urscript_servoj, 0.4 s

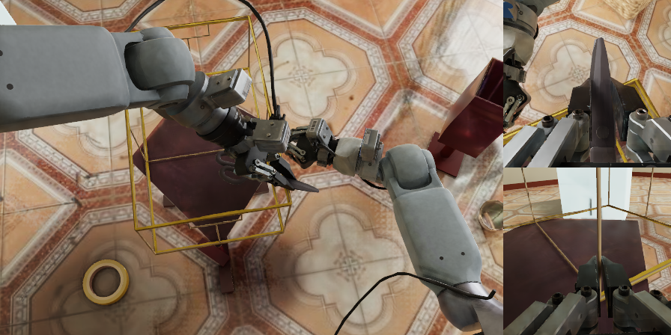R joints -28 70 -9 54 28 10 -60, 574 46 319, 21 96 -18, 98 -21 1, 5. L joints 120 60 -67 -97 -86 3 44, 419 -20 464, -15 -66 -73, -99 11 11, 16. Camera 127 4 1186, 39 6 -92, 14 -99 0
servoj([-0.4921, 1.2194, -0.1505, 0.9495, 0.4847, 0.1790, -1.0543]) # right
rq_move(242) # right
servoj([2.0988, 1.0428, -1.1655, -1.6988, -1.4936, 0.0461, 0.7672]) # left
rq_move(215) # left

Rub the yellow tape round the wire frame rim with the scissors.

servoj([-0.4933, 1.2178, -0.1559, 0.9437, 0.4781, 0.1728, -1.0510]) # right
rq_move(255) # right
servoj([2.1077, 1.0699, -1.1718, -1.6919, -1.4731, 0.0270, 0.8044]) # left
rq_move(255) # left
